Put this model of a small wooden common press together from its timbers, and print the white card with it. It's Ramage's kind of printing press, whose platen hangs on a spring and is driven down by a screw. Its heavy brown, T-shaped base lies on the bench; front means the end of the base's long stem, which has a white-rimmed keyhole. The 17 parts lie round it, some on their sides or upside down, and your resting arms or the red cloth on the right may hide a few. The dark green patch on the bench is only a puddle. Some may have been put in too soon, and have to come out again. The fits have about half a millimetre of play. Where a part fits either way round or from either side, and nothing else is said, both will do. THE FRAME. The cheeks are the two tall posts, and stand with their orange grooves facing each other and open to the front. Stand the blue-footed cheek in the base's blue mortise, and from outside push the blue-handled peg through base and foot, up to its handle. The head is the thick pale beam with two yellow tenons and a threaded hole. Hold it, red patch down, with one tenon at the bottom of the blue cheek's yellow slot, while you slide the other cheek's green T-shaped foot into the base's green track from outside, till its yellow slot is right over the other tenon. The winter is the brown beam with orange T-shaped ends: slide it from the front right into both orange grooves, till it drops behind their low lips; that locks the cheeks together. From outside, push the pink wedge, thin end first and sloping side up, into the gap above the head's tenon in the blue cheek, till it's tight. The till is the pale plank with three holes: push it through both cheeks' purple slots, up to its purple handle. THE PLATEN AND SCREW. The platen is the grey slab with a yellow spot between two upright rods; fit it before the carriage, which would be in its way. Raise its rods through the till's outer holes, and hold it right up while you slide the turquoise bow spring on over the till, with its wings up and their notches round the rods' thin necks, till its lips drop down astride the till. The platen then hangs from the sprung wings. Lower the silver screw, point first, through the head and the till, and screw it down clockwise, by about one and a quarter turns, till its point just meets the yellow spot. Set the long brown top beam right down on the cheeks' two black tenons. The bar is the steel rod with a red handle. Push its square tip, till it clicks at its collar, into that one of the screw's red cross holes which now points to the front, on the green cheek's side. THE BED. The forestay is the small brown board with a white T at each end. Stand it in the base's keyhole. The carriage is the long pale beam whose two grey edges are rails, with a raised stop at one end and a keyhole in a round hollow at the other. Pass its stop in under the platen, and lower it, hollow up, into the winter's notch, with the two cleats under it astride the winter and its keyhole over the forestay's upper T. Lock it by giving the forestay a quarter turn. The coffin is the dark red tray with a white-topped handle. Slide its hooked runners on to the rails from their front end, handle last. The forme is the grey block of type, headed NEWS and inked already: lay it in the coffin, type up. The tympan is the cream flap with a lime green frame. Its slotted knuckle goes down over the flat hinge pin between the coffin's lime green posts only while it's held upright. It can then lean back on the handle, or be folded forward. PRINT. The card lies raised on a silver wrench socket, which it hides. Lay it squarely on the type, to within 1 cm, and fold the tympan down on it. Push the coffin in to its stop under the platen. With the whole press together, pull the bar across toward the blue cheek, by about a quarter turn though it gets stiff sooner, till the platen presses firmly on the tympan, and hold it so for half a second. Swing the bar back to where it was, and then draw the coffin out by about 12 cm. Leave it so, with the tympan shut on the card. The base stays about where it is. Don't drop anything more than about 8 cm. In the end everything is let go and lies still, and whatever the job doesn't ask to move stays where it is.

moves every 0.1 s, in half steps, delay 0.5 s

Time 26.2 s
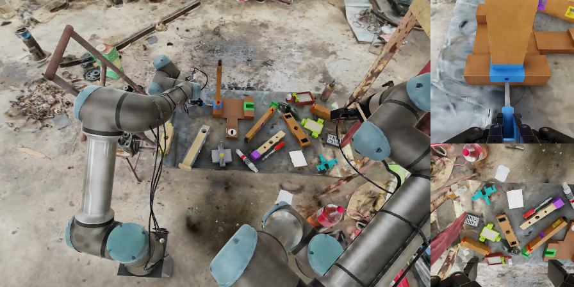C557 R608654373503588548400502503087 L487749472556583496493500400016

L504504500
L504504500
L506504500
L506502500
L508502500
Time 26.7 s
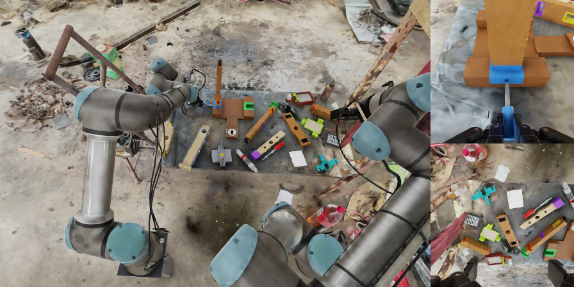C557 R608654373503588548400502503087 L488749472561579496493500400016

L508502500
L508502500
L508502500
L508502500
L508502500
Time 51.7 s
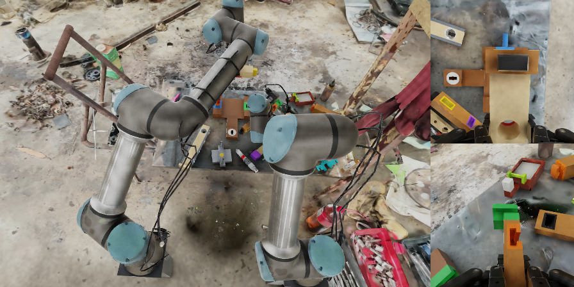C557 R573738452536579550558523422023 L530690469515599499505500600045

R496442492532584583490
R498444500532584583490
R499448514532584583490
R499452526532584583490
R498462540532584585490
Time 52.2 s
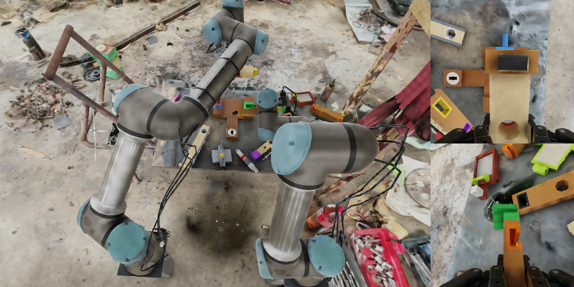C557 R572730447523583551504551414023 L530690469515599499505500600045

R498470552532584585490
R493484568532584585490
R490498581532584585490
R478520591532584583490
R469538600532582583490
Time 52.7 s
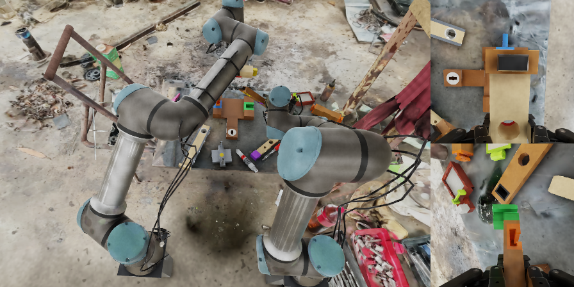C557 R571722448511581557446553435023 L530690469515599499505500600045

R452552590529576575490
R436562579527568567490
R446550555520548547490
R460536534513532531490
R475520517507516518490
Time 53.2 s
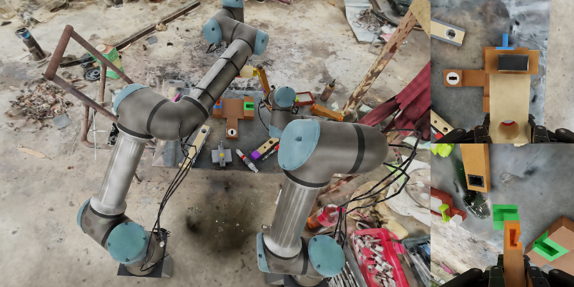C557 R570722459504574567407528476023 L530690469515599499505500600045

R486510509504508510490
R494504504
R496500502
hold
hold
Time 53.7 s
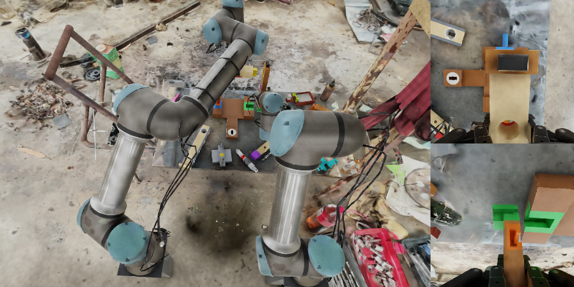C557 R563730469505567574400502505023 L530690469515599499505500600045

hold
hold
hold
R500498500
R498500498
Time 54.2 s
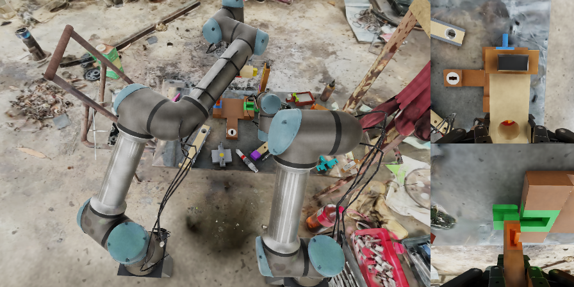C557 R562730469504566575400499507023 L530690469515599499505500600045

R496500498
R494498498
R494498498
R494498498
R494498500
R494498500
R494498500
R494498500
R494500500
R492500500
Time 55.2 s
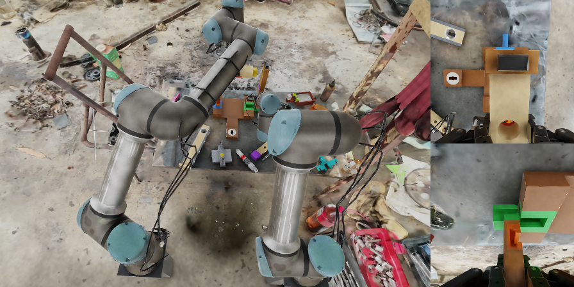C557 R561730469504566575400500506023 L530690469515599499505500600045

R492502500
R492502500
R492502502
R492502502
R492502502
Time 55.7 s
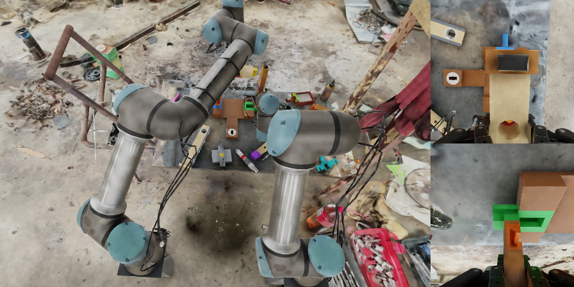C557 R560730469504566575400500506023 L530690469515599499505500600045

R490502500
R490502500
R500500500
R500500500
hold
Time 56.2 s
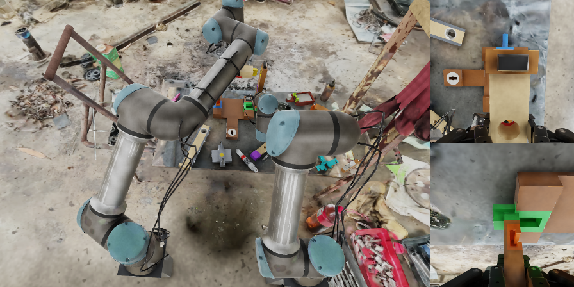C557 R559730469504566575400500506023 L530690469515599499505500600045

hold
R500500500
R498500500
R496500500
R494500500
R494500500
R492500500
R490500500
R500500500
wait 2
